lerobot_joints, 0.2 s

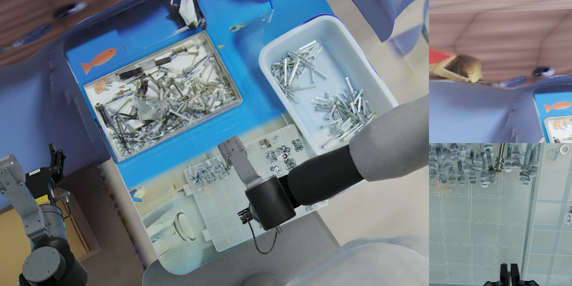R joints 29 26 -98 -80 118 3 -55, 181 -81 31, -1 0 -100, -12 -99 0, 3. L joints 9 15 9 -85 -13 17 -2, 479 230 195, 82 -12 -56, -15 -99 0, 70. Camera 164 38 1228, 15 -10 -98, -54 -84 0
{"right_j1.pos": 28.6, "right_j2.pos": 25.7, "right_j3.pos": -98.5, "right_j4.pos": -79.7, "right_j5.pos": 118.4, "right_j6.pos": 2.8, "right_j7.pos": -54.9, "right_grip.pos": 4, "left_j1.pos": 9.0, "left_j2.pos": 14.6, "left_j3.pos": 9.3, "left_j4.pos": -84.5, "left_j5.pos": -12.6, "left_j6.pos": 17.2, "left_j7.pos": -1.9, "left_grip.pos": 100}

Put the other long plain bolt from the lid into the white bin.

{"right_j1.pos": 29.0, "right_j2.pos": 26.4, "right_j3.pos": -98.2, "right_j4.pos": -80.9, "right_j5.pos": 118.4, "right_j6.pos": 2.5, "right_j7.pos": -55.2, "right_grip.pos": 0, "left_j1.pos": 9.0, "left_j2.pos": 14.6, "left_j3.pos": 9.3, "left_j4.pos": -84.5, "left_j5.pos": -12.6, "left_j6.pos": 17.2, "left_j7.pos": -1.9, "left_grip.pos": 100}
